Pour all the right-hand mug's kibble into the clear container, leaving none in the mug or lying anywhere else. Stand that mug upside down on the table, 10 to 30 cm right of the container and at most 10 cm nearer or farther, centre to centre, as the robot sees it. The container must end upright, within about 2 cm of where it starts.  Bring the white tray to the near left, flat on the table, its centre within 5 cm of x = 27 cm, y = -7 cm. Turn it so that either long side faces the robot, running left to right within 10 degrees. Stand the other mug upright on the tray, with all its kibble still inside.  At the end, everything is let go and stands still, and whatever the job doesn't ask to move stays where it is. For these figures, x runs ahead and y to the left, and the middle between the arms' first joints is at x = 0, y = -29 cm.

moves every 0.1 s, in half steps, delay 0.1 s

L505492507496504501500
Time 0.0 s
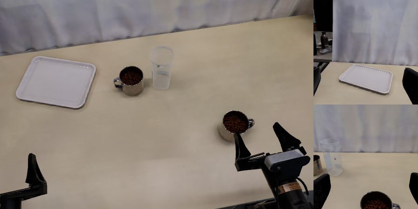C563 R563649309479513597598500521100 L418642287478497598598498522099

L510484512492508501500
L528464531484516501500
L539446547477524504500
L550444556477528506500
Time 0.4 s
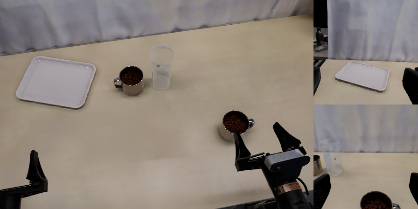C563 R563649309479513597598500521100 L421638291486506599599499514099

L555450561476530508500
L552460555480526509500
L552466557480526509500
L555470559482526509500
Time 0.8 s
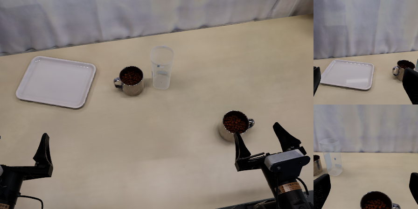C563 R563649309479513597598500521100 L429631300501517598600503498099

L555472561482526509500
L559476560485526508500
L563482561485526506500
L569486561483526503500
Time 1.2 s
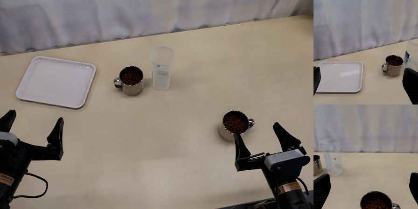C563 R563649309479513597598500521100 L439628310513527595598509484099

L548490542490520502500
L553494539490520502500
L562498542489522504500
L573498552487524504500
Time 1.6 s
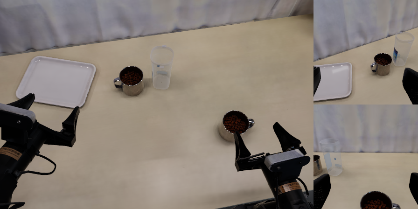C563 R563649309479513597598500521100 L447627317523535591595510472099

L555498537491518503500
L557502535491518503500
L567506537490520502500
L578506543489524504500
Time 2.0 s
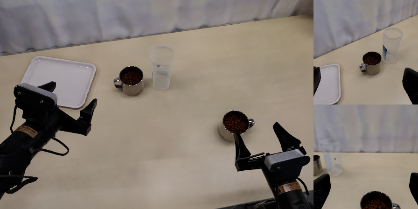C563 R563649309479513597598500521100 L457629324531541585592510461099

L560504532491518503500
L562508528494518501500
L570512529492520501500
L582516535491524503500
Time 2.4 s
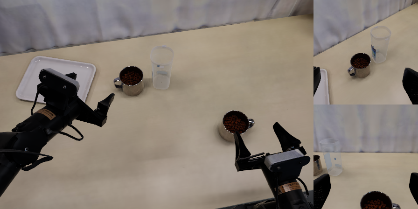C563 R563649309479513597598500521100 L467631330539546580587510451099

L563512524493518503500
L564514520494518501500
L572518521494518501500
L583522525491522503500
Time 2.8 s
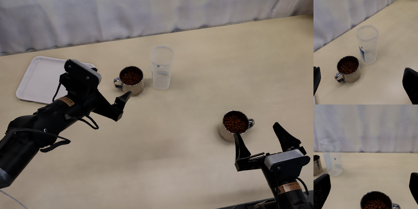C563 R563649309479513597598500521100 L477635334546550573581510442099

L564516516494516501500
L565518512494518501500
L573522511494518501500
L585526513494522501500
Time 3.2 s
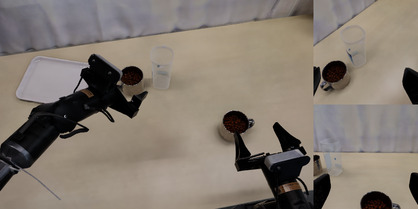C563 R563649309479513597598500521100 L488639337551554567575510434099

L566520508494516501500
L564522506496518501500
L572526505494518501500
L584532505494522501500
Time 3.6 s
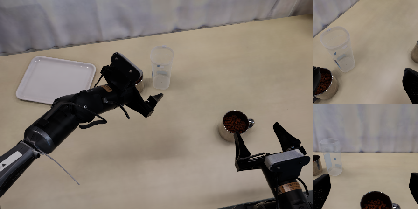C563 R563649309479513597598500521100 L498644339556557560568509427099

L565524500494516499500
L563526498496516499500
L569528497496518499500
L582534495496522501500
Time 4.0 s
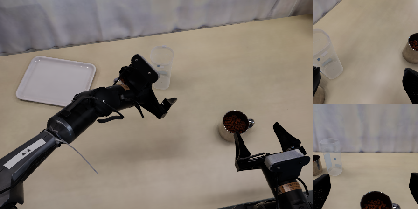C563 R563649309479513597598500521100 L508650340561559553561508421099

L564526494496518499500
L564528490496516499500
L569532488494518499500
L581538486494520499500
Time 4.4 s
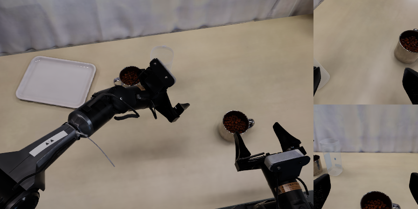C563 R563649309479513597598500521100 L517656339564561547555507416099

L563528486496516499500
L561530483496516499500
L566532480496518499500
L576540478494520499500
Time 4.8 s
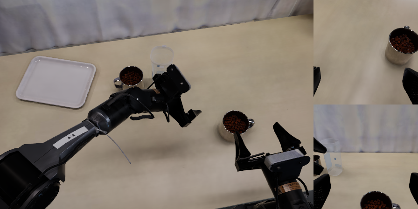C563 R563649309479513597598500521100 L527663337567563539546506411099

L558530479494516497500
L559532475494516497500
L563534473496518497500
L571542471496520497500
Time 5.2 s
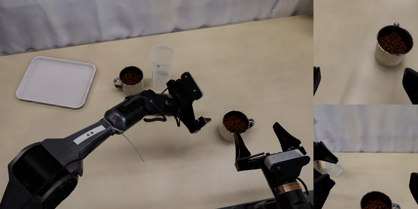C563 R563649309479513597598500521100 L536671334570564532538504408099

L557532472496516499500
L551528472496514499500
L546524475496514497500
L544522477496512497500
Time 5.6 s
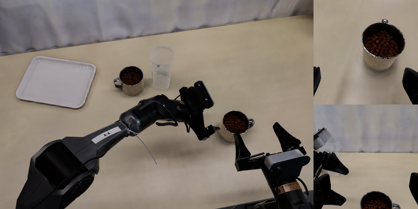C563 R563649309479513597598500521100 L544677331572565525531503405099

L540522476496512497500
L536516477496510497500
L529508480498510498500
L525506482498508498500
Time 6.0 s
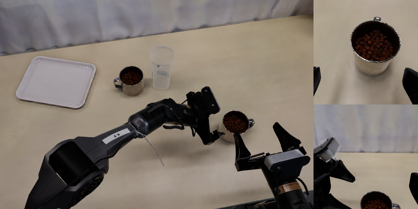C563 R563649309479513597598500521100 L548682329572565522527502404099

L523504483499506496500
L523504483497506495500
L523504485497506495500
L523504485496506497500
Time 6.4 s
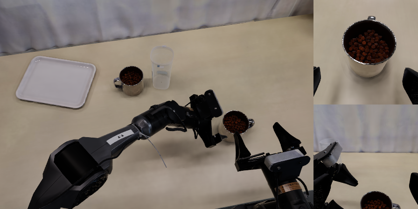C563 R563649309479513597598500521100 L550684327573565520525501403099

L520500487498506498500
L516496486
L512494490
L509494491
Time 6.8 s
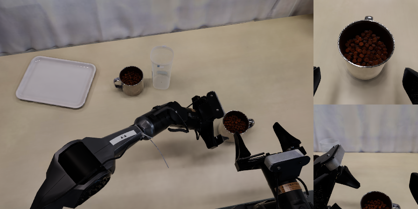C563 R563649309479513597598500521100 L551685327574565519524501403099

L509494491
L509494491
L507494491
L505496495
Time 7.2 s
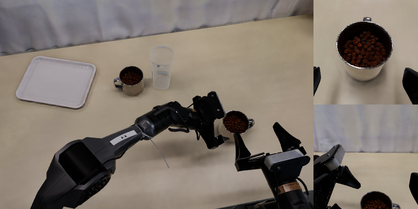C563 R563649309479513597598500521100 L552684326574565518523501403099

L505498497
hold
hold
hold
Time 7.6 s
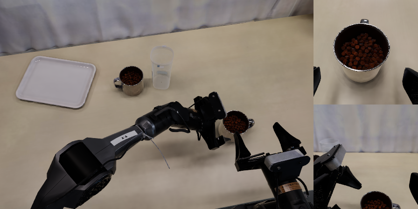C563 R563649309479513597598500521100 L553684326574565517522501402099

hold
L510506504
L517512505
L533522509
L539530510
L535530510
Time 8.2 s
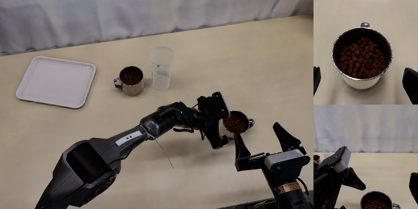C563 R563649309479513597598500521100 L558687327575564517522500403099

L529528507
L523522506
L519518507
L515516504
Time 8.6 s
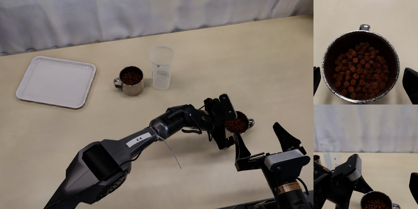C563 R563649309479513597598500521100 L563691328575564517522500402099

L514514504
L510510504
L509510505
L509510505
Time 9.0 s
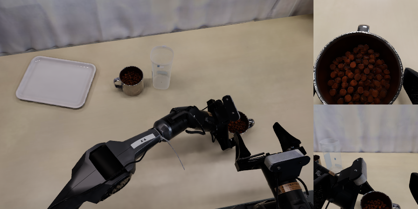C563 R563649309479513597598500521100 L565693328575564516522500402099

L509510505
L506508503
L502504502
L498500502502500500461
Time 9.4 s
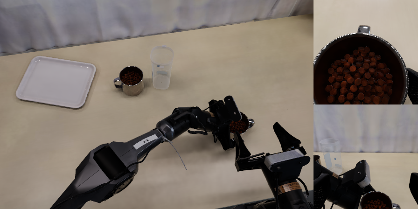C563 R563649309479513597598500521100 L566695328575565516522499402099

L498498502502498500461
L497500504502500500476
L498500502502498500482
L498500502502498500482
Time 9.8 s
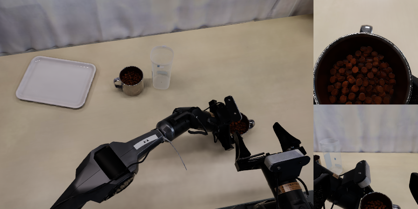C563 R563649309479513597598500521100 L566695328575565516522499402079

L498500502500498500482
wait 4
L497488504
L495476503
L493448507
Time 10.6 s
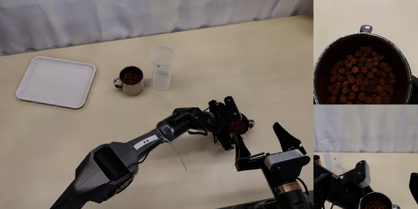C563 R563649309479513597598500521100 L566695328574565517522500403079

L488420510500500498490
L492424511
L492404523498492490490
L488390535492486485490
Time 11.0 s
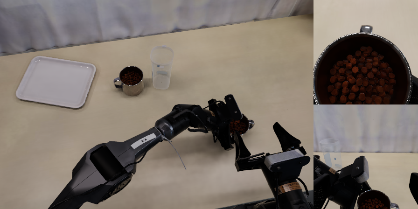C563 R563649309479513597598500521100 L564689327573567515522498402079

L487402532492486485490
L482396538487482482490
L479394543483478479490
L482406536483480481490
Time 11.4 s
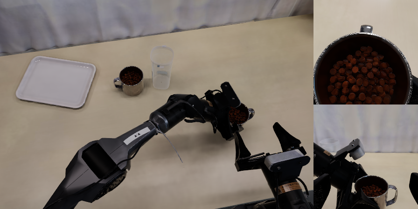C563 R563649309479513597598500521100 L561679332575564516530488405079

L480400537481478479490
L476390537479476477490
L481400529481480479490
R495496503502498498500 L477394531481480477490
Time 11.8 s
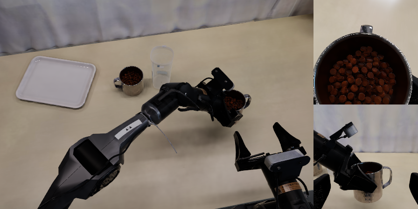C563 R563649309479513597598500521100 L558670337577561518541475412079

R491490505502496498500 L473388532477480476490
R491488505 L475400529481482479490
R475468518511488494500 L467388529477480476490
R459444532518482491500 L461378530476476474490
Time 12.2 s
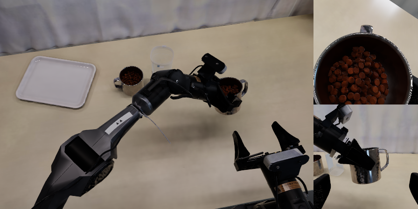C563 R562648310476513596597499524100 L554660342579558520547462421079

R443418554529480484500 L453368529470474469490
R437406569536482479500 L447358528468474469490
R442416574539492474500 L447362526470476469490
R451432567537500473500 L453376519474480472490
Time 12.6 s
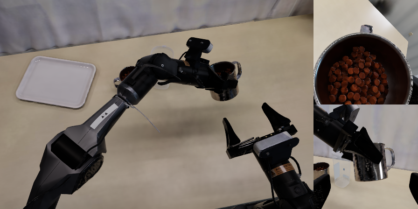C563 R551637319464503593592485536100 L546645347583552522553443437079

R473452556530508478500 L462396512481484477490
R486470550524516477500 L473414506487488482490
R485480542520514477500 L480428501490492484490
R484484536518512476500 L484434499494494487490
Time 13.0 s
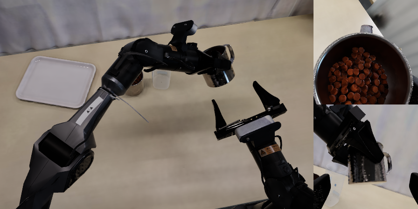C563 R546632327468495594590469529100 L541636349584549524553433449079

R493488529515510484500 L488440500498496488490
R492492523512510486500 L492446501500498490490
R491494519512508486500 L492452501504498490490
R489494519513508484500 L494454499504498490490
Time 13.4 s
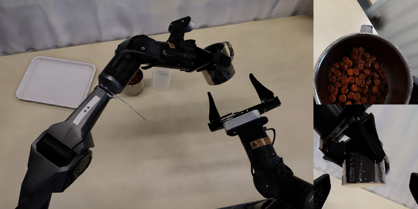C563 R544632331472492596588459523100 L540633349585547523552430451079

R493494519510510485500 L496462501503498492490
R494494515510508487500 L495462503505498493490
R494496513508508487500 L495464503505498493490
R492498513508508487500 L496474501503500494490
